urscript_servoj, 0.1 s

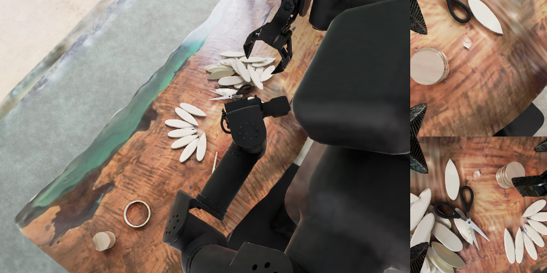R joints 31 -48 -9 -118 16 13 72, 256 -312 125, 4 42 -91, 100 -9 0, 95. L joints -32 12 -89 -105 -51 45 -84, 179 -106 77, -13 -13 -98, -70 71 0, 95. Camera 156 193 985, 14 -23 -96, -85 -53 0
servoj([0.5328, -0.8319, -0.1541, -2.0540, 0.2820, 0.2290, 1.2574]) # right
rq_move(0) # right
servoj([-0.5573, 0.2067, -1.5565, -1.8278, -0.8845, 0.7915, -1.4603]) # left
rq_move(0) # left

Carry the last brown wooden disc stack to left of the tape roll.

servoj([-0.5224, 0.2015, -1.5434, -1.6918, -0.8309, 0.7025, -1.3306]) # left
